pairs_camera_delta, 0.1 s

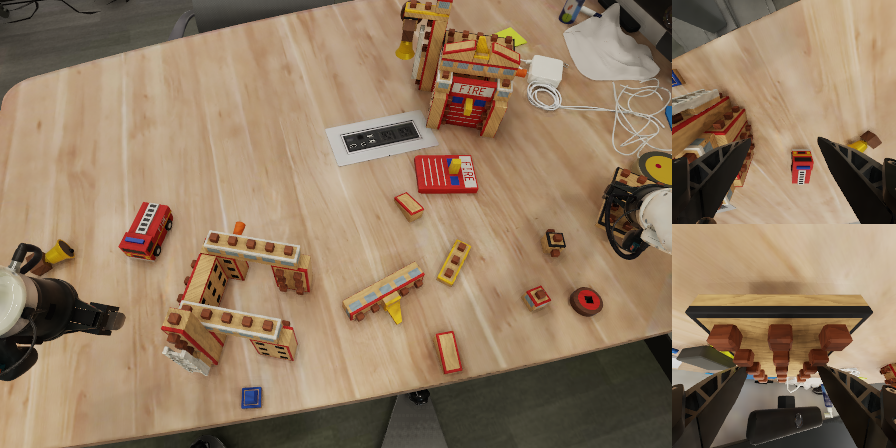R 585 -48 807, 37 -15 92, -85 -46 27, 77. L -361 132 621, 4 28 96, -98 -16 9, 81. Camera 744, 0 -51 -86

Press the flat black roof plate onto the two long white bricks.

R: position x=+0 y=+0 z=+0 rotation rx=+0.1 ry=-0.1 rz=+0.0 grip=-41 | L: position x=+0 y=+0 z=+0 rotation rx=+0.0 ry=+0.0 rz=+0.1 grip=+1
